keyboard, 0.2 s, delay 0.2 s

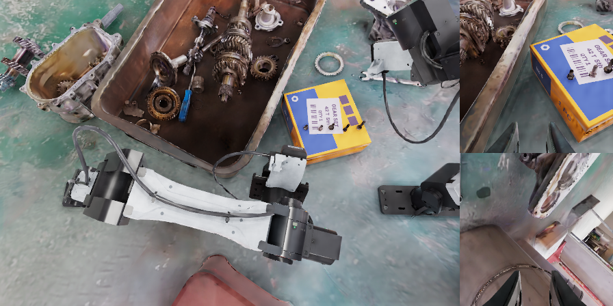R 367 487 386, 46 57 68, -22 -67 71, 22. L 63 559 169, 16 43 89, 98 4 -20, 22. Camera 705, -7 95 31, 100 8 0

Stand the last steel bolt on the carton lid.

R> x1
